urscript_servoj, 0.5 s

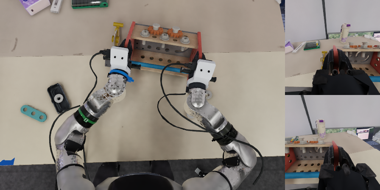R joints -39 -57 28 -18 71 19 -55, 407 -197 183, 97 -19 -15, -19 -98 0, 10. L joints -58 27 -36 2 -58 26 41, 452 29 186, 97 -19 -13, -19 -98 0, 11. Camera 103 -6 847, 26 -1 -97, -2 -100 1
servoj([-0.6850, -0.9973, 0.4845, -0.3085, 1.2352, 0.3301, -0.9621]) # right
rq_move(222) # right
servoj([-1.0184, 0.4761, -0.6294, 0.0388, -1.0085, 0.4491, 0.7191]) # left
rq_move(222) # left

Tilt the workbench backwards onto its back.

servoj([-0.4880, -0.9650, 0.5497, -0.3876, 0.9579, 0.1108, -0.9797]) # right
rq_move(255) # right
servoj([-0.8308, 0.4949, -0.7013, -0.0837, -0.8334, 0.2468, 0.7342]) # left
rq_move(255) # left
